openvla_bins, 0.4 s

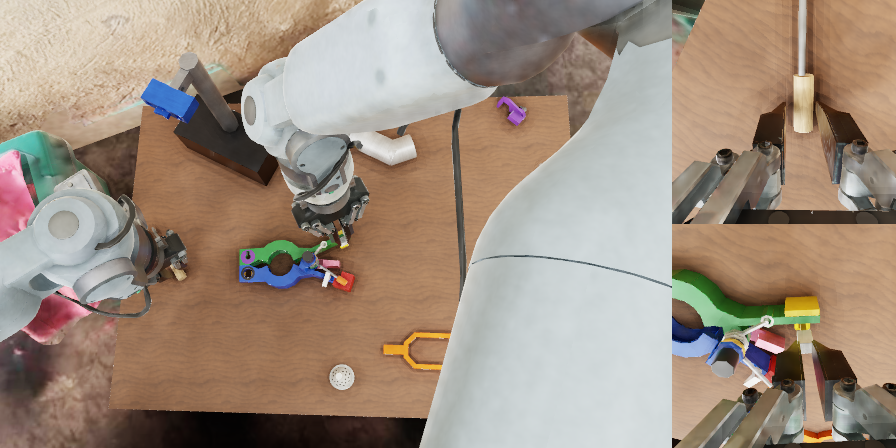R 9 20 851, 15 44 89, 91 -41 4, 9. L -226 65 898, 6 18 98, 84 -55 5, 20. Camera 967, -11 -26 -96

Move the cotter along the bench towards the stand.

127 128 131 130 130 129 0 127 128 128 128 128 128 49
